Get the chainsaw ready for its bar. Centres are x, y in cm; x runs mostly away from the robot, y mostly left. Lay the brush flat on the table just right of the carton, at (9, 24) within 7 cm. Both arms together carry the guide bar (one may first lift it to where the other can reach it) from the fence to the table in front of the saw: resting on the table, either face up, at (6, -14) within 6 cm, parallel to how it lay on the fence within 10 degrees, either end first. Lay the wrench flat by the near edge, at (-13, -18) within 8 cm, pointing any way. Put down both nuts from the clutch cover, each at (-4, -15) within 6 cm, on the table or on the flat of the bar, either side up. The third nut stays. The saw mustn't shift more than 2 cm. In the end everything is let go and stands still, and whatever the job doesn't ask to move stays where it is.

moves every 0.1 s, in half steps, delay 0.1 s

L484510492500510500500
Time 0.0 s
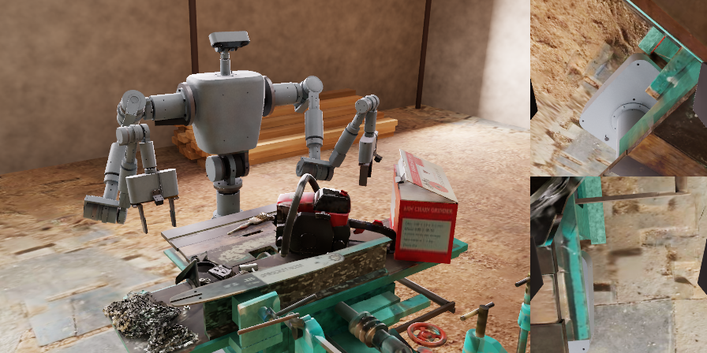C520 R415688634513597480412502452088e371689669 L598683732500600505465505406088e558679747

L469522490503518499500
L439540480503536499500
L414554471503550499500
L398558473504560502500
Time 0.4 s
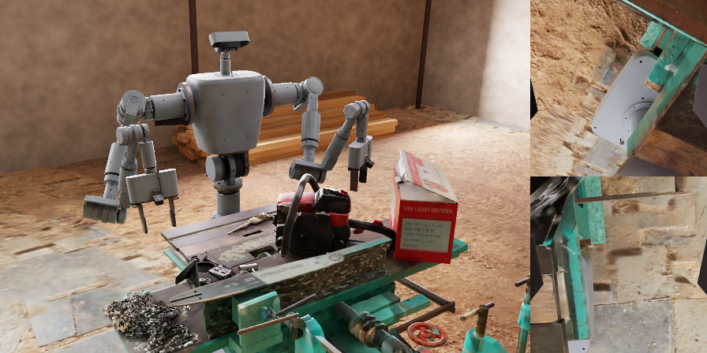C520 R415688634513597480412502452088e371689669 L588688727502600505446505416088e550683751

L392556476505564503500e449544553
L390548486505566504500e465540552
L386538493505570504500
L382534498506574507500
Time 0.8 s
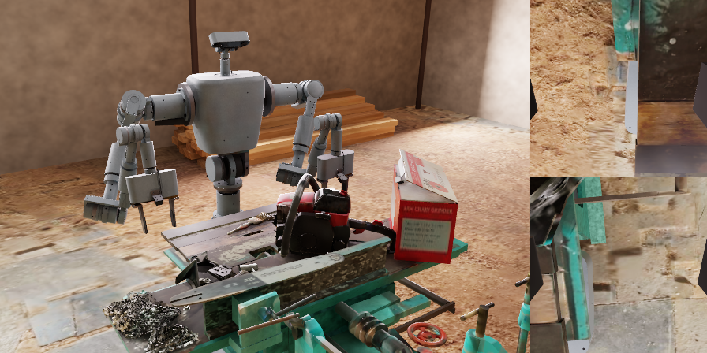C520 R415688634513597480412502452088e371689669 L560700721503600505408504460088e537692761

L379530499503574508500
L381524500501576507500e489520533
L381520500499578506500e502516525
L384514503495580506500
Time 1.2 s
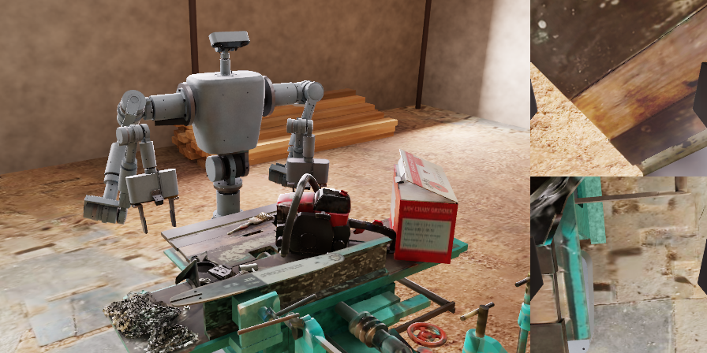C520 R415688634513597480412502452088e371689669 L532704720498600503402498519088e531695767

L380508506493584510500
L388504508490580511500
L396500509489576510500e516502499
L423500509492556507500e527500490
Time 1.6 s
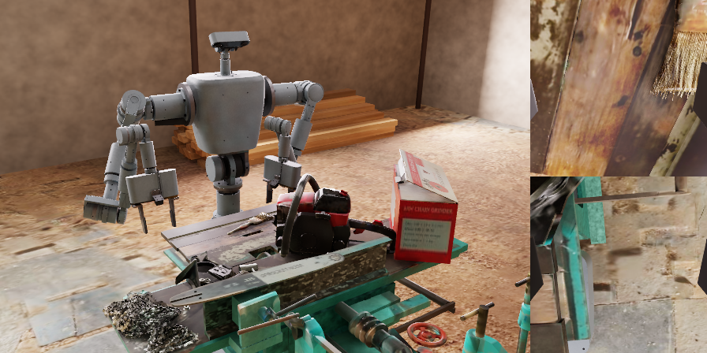C520 R415688634513597480412502452088e371689669 L509704721491600499427494568088e529697770

L455500506495538502500
L483500503498518499500
hold
L510504498
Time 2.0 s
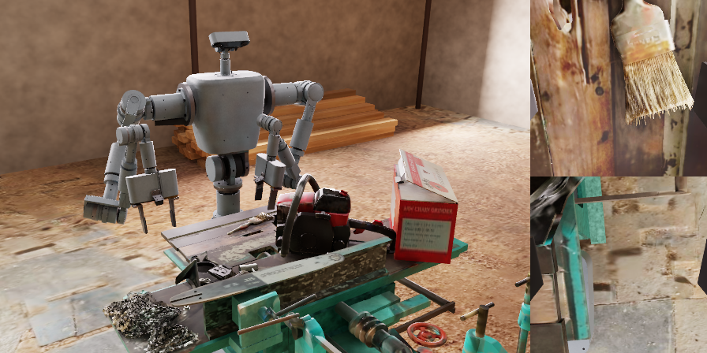C520 R415688634513597480412502452088e371689669 L498704722487599497448495585088e532697768

L510504498
L509504500
L506502501
hold
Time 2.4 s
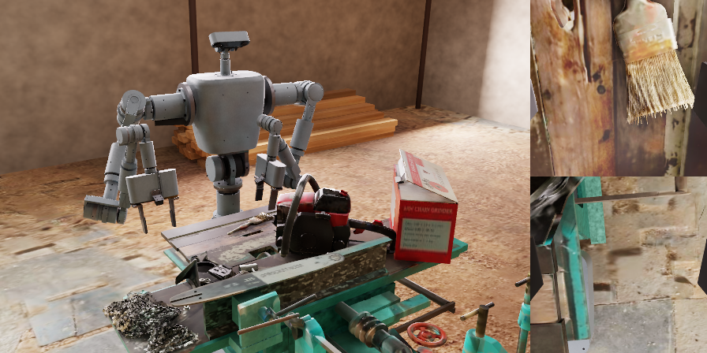C520 R415688634513597480412502452088e371689669 L499704722487599498447495585088e532697768

hold
hold
hold
L489508504503488499478
L478516510506478496478
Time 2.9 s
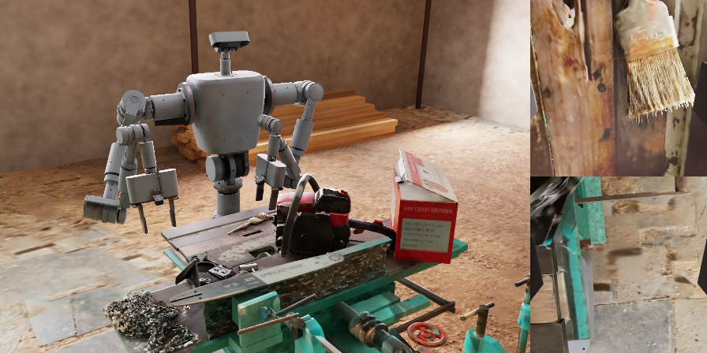C520 R415688634513597480412502452088e371689669 L500705722489599498443495582074e530697770

L462534520510466492492
L450548523513456491500
L467560518509474495500e496514531
L484570510503492497500e530520531
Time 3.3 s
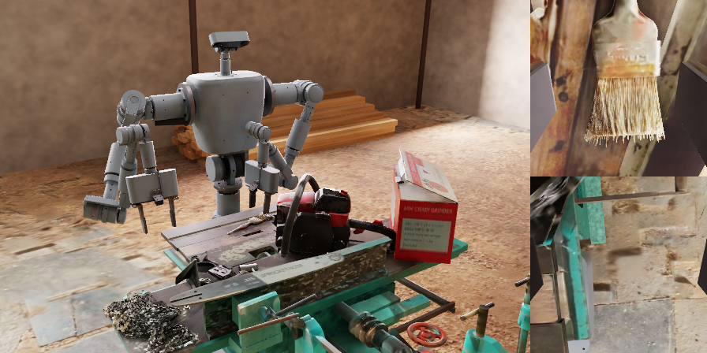C520 R415688634513597480412502452088e371689669 L490714726492600503425492566066e526699775

L499554506
L499532506
L501520503
L499512502
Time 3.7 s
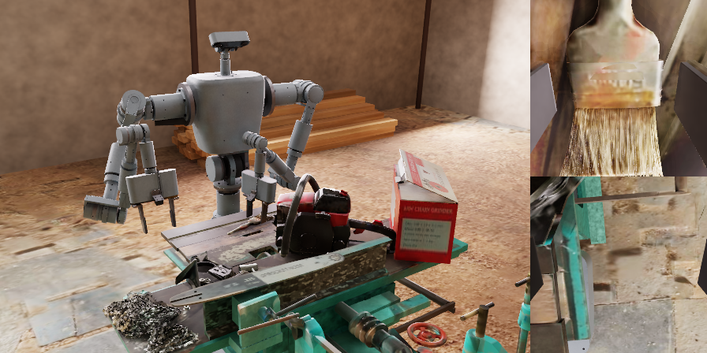C520 R415688634513597480412502452088e371689669 L490722726494600503424493565066e529701779

L499510502
L499510502
L502506501
hold
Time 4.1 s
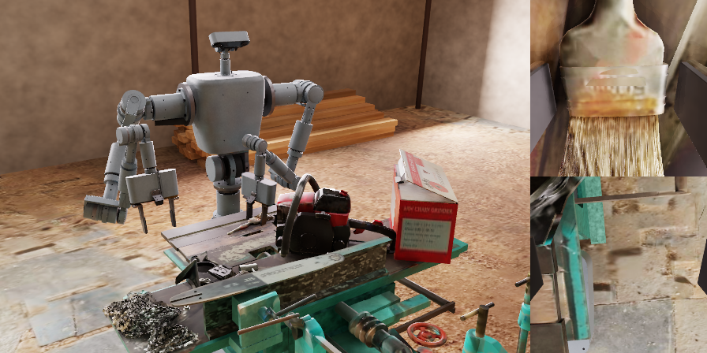C520 R415688634513597480412502452088e371689669 L490724726494600503424493564066e530702780

hold
hold
L500500500500500500460
L500500500500500500460
L500500500500500500460
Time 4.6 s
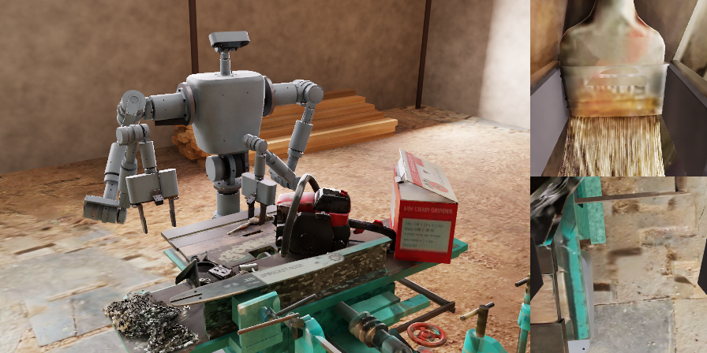C520 R415688634513597480412502452088e371689669 L490724726494600503424493565049e530702780

L500500500500500500460
L500500500500500500460
L500500500500500500460
hold
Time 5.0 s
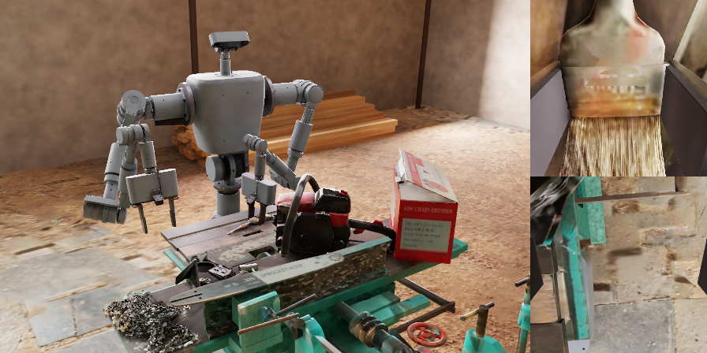C520 R415688634513597480412502452088e371689669 L490724726494600503424493565048e530701780

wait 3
L507482499
L513464500
L552466498502506501490
L588472495504512502490
R516498485499492502500 L613488493502512501490
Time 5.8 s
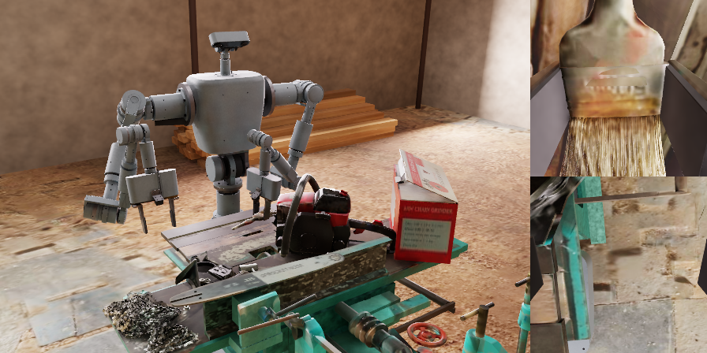C520 R415688634513597480412502452088e372689668 L498718727494600505427492567047e533701777

R531494472497482503500 L618502493502512501490
R555488448496468505500 L622506495503512497490
R575484429495456506500e518456442 L624504494503512497490
R584482418492452507500e524448438 L625502492503514497490
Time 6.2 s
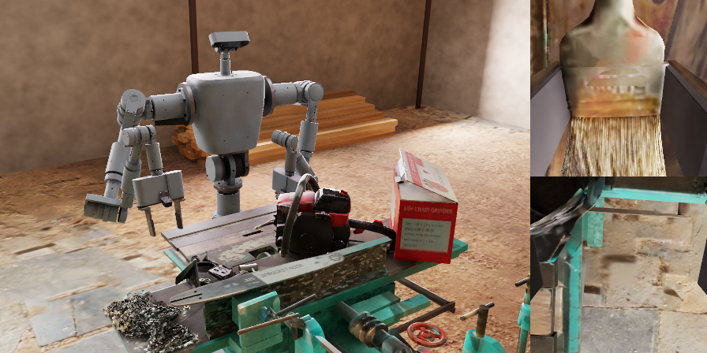C520 R426686624514597481425498434088e375684661 L526719725495600508435490575047e552701777

R584482418491450509500 L621502490503514497490
R590482416493448510500 L622500484501518498490
R591482414494448508500 L622500479498520499490
R591486414492450507500 L624498471497524501490
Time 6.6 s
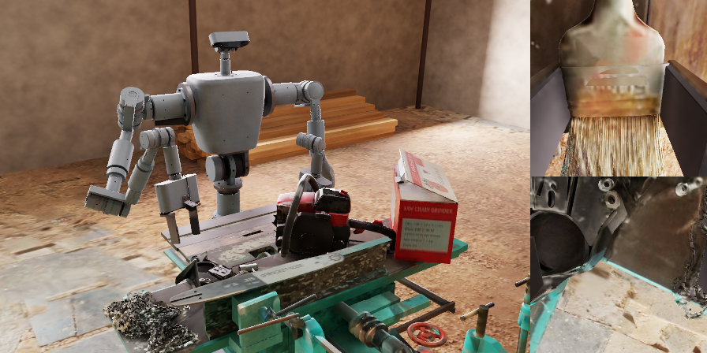C520 R443683608515597481453490412088e381674651 L548719723496599510445490583047e569698777

R592488415491450509500 L622496464497528501490
R592492415490448508500 L618496455496530500490
R592494417487448505500e566452482 L612496448496532500490
R592502417485446504500e568460492 L608498442497534501490
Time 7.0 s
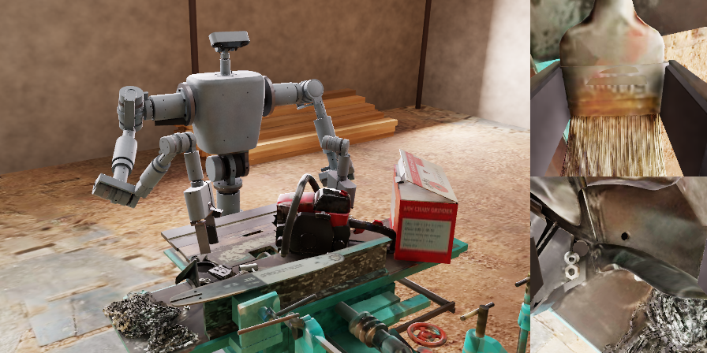C520 R462682590517596480491481402088e391661643 L572719714497600508466492594047e589690778

R597506419483446503500 L606498439497534501490
R589506427481450502500 L570514459498522499490e533472491
R586508428480452500500 L537528477498510499490e508494502
R564508448487464500500e577486525 L513530491
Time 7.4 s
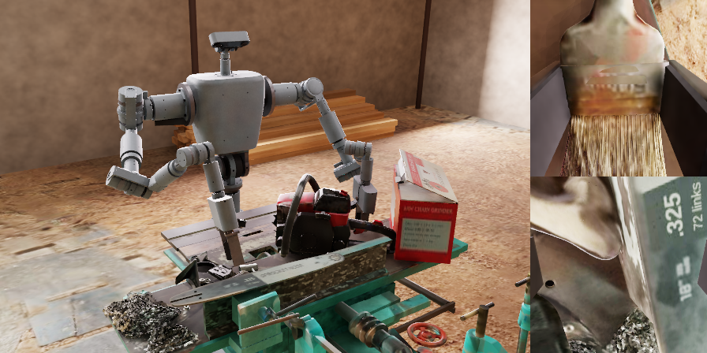C520 R481684572525594475531468410088e404653641 L591721704498600506485494599047e601681776

R548506474494476499500 L504522500
R524502487496488498500 L501512503
R509502500
hold
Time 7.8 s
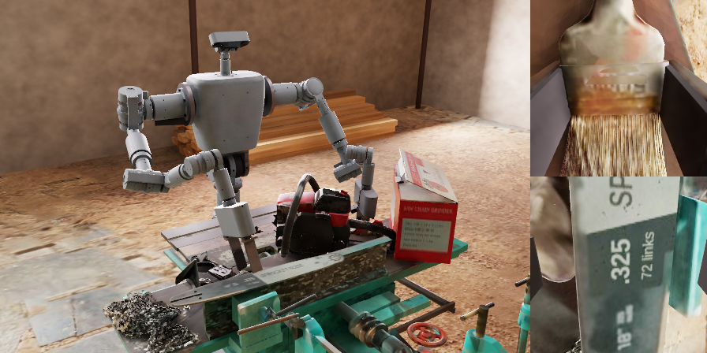C520 R490685566529592474545464418088e415651645 L591724703498600505487494599047e600681777

hold
hold
R508514493 L500502500501500498519
R517530488 L500502500501500498520
R520548485500502500500 L499504502500500500514
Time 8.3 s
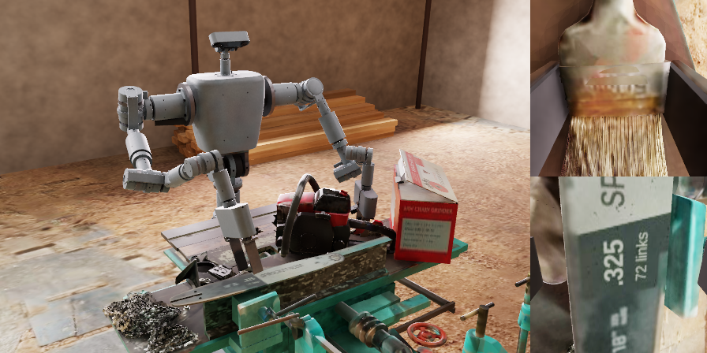C520 R491687565529592474544463418088e416651645 L591725703498600506487494599066e600681777

R523560484
R516546490
R510528493e520496509
R503512497e516498508
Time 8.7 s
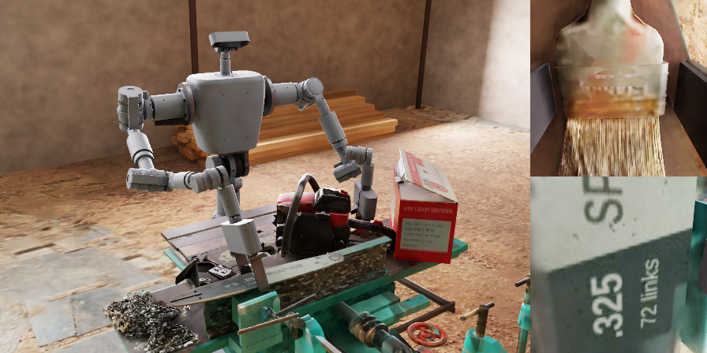C520 R494696562529592473543463418088e418651646 L591725703498600506487494599066e600682777

R503504503
R500500500
hold
hold
